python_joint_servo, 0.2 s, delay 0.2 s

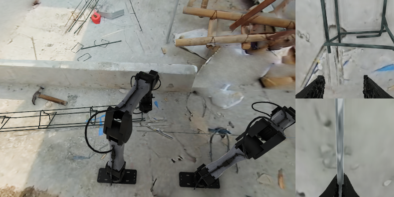R joints -55 118 95 -66 2 35, 225 -536 61, -2 -2 -100, -100 0 2, 4. L joints -22 112 103 -83 -1 -116, 334 79 136, -3 3 -100, 100 7 -3, 44. Camera -132 36 968, 54 3 -84, 5 -100 -1
right.servo_j([-0.958, 2.064, 1.664, -1.159, 0.029, 0.605])
right.gripper.move(0.004)
left.servo_j([-0.386, 1.948, 1.795, -1.454, -0.011, -2.032])
left.gripper.move(0.044)

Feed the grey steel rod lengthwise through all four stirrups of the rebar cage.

right.servo_j([-1.059, 2.318, 2.065, -1.302, 0.016, 0.515])
right.gripper.move(0.000)
left.servo_j([-0.370, 1.947, 1.782, -1.412, -0.034, -2.050])
